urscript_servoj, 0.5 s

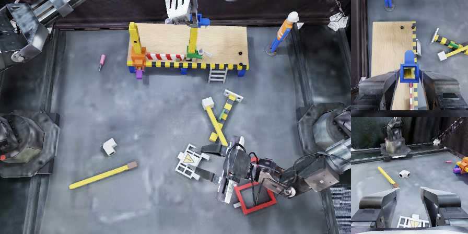R joints 31 4 42 74 -52 -45, -80 -31 163, 33 89 -31, 94 -34 2, 31. L joints 34 28 -38 -18 76 37, 256 -43 254, -4 -49 -87, -100 8 1, 27. Camera -177 20 787, 31 -1 -95, -3 -100 0
servoj([0.5416, 0.0744, 0.7378, 1.2860, -0.9023, -0.7825]) # right
rq_move(126) # right
servoj([0.5872, 0.4904, -0.6620, -0.3224, 1.3257, 0.6529]) # left
rq_move(144) # left

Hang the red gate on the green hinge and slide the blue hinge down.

servoj([0.6142, -0.0596, 0.9424, 1.2356, -0.7171, -0.7815]) # right
rq_move(131) # right
servoj([0.5925, 0.4873, -0.6682, -0.3228, 1.3260, 0.6500]) # left
rq_move(255) # left
